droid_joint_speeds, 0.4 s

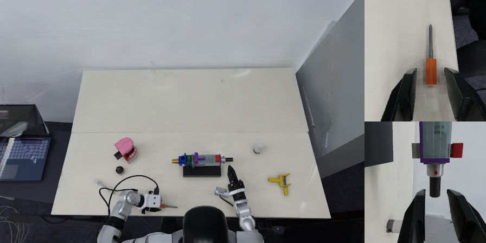R joints 16 -18 12 -26 -80 2 0, 288 -136 108, 98 21 -3, 1 9 100, 23. L joints 6 72 -9 -16 -16 -3 -69, 160 164 30, -6 -64 -77, -100 9 0, 31. Camera -9 57 1138, 45 0 -89, -2 -100 -1

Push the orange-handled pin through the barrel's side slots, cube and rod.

[0.00, 0.00, 0.00, 0.00, 0.00, 0.00, 0.00, 0.72, -0.04, -0.08, -0.10, 0.02, 0.09, 0.01, 0.05, 0.61]
